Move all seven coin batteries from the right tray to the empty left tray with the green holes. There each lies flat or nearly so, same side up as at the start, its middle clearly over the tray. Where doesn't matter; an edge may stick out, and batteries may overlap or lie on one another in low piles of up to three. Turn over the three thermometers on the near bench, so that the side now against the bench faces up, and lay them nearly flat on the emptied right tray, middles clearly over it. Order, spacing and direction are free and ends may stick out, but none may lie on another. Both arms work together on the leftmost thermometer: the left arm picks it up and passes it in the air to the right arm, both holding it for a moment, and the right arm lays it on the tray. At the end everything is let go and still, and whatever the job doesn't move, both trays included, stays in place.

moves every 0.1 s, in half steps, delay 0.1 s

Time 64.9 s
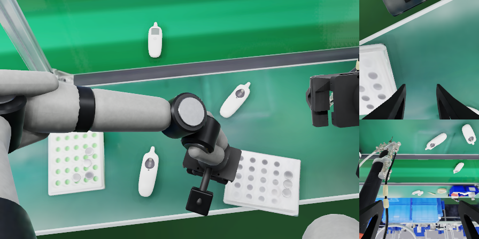C563 R558629324493583556401500488089e607624243 L519702317500600504405499531036e443604302

L577498480500496498500
L574498484500494498500
L574498482500494498500
L574498482498494500500
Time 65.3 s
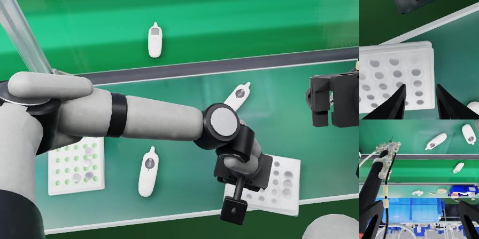C563 R558629324493583556401500488089e607624243 L533702314501600505404499527036e452610304

L575500480498494500500
L574498482
L546498485500498498500
L537502490
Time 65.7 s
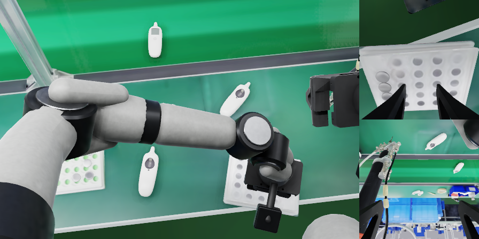C563 R558629324493583556401500488089e607624243 L546701310502600505403500525036e461614305

L535508492
L541508490
L536506488
L525508493
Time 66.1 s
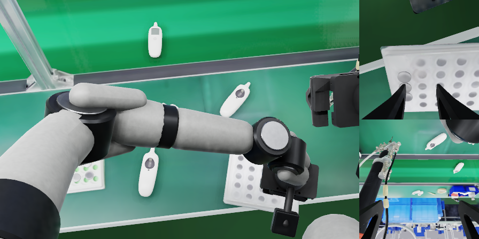C563 R558629324493583556401500488089e607624243 L553702309502600504403501524036e466617304

L519508496
L517504496
L512504497
L508504499
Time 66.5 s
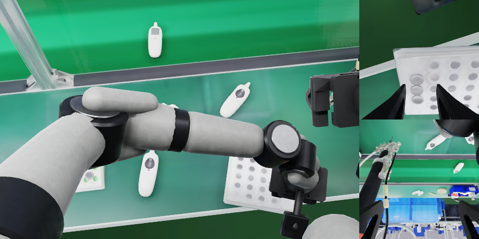C563 R558629324493583556401500488089e607624243 L556703308502600504403501524036e470618304

L502508500
L500512502
L500514502
L502512500
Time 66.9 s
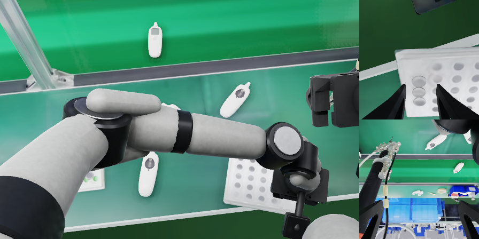C563 R558629324493583556401500488089e607624243 L556705308501600504403500523036e471619304

L502506500
L504504500
L504502500
L504502500
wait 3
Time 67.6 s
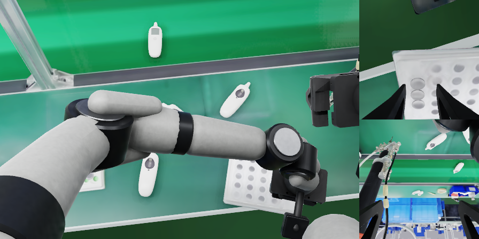C563 R558629324493583556401500488089e607624243 L556706308501600505403500523036e471619303

hold
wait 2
L504504502500498500500
L506508505
L506508503
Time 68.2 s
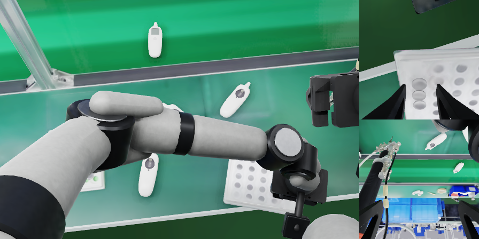C563 R558629324493583556401500488089e607624243 L557707309501600505403500523036e472620303

L506508503
L504508500
L502508498
L500506498
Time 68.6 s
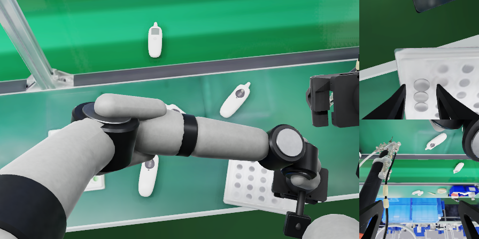C563 R558629324493583556401500488089e607624243 L557708309501600505402500522036e473621303

L500506498
L500506498
L500506498
hold
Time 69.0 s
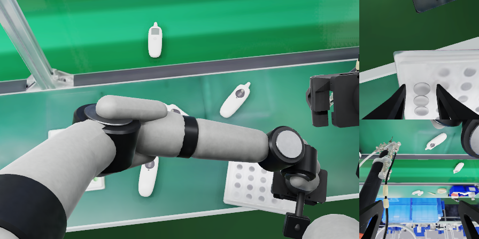C563 R558629324493583556401500488089e607624243 L558709309501600505402500522036e473621303

hold
L498504498
L498502498
L498502498
L496502498
L496502500
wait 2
L500502498500500500478
L500502498500500500478
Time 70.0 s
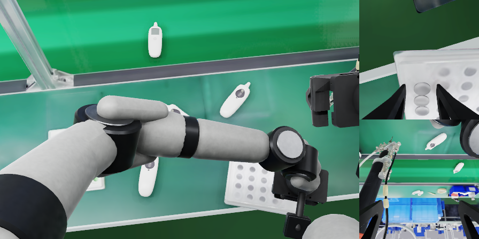C563 R558629324493583556401500488089e607624243 L558709309502600505403500523026e473621303

L498500500500500500489
hold
hold
hold
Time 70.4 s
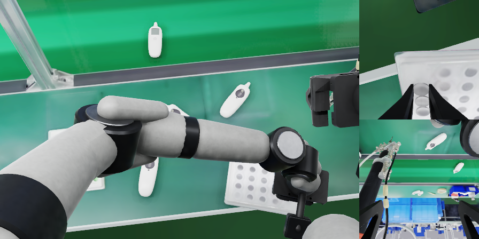C563 R558629324493583556401500488089e607624243 L558709309502600505403500523018e473621303

L496490496
L497480490
L470474501
L444468518
L430472531500494504500
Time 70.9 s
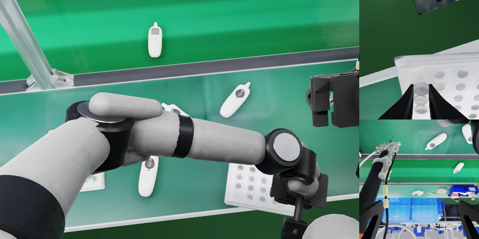C563 R558629324493583556401500488089e607624243 L553705307502600504403501525018e468619303

L430482535
L433486529
L433490525
L433490527
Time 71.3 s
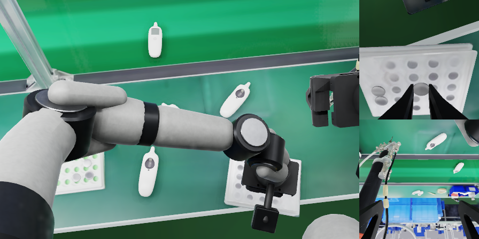C563 R558629324493583556401500488089e607624243 L539704312500600504403499523018e457613304

L433492527
L435492529
L435494527
L433494529
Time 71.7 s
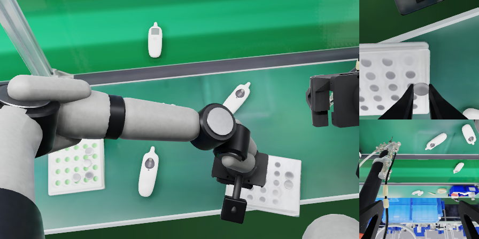C563 R558629324493583556401500488089e607624243 L525704316500600503402500522018e447609303

L433494529500498500500
L431494529
L433494527
L435494527
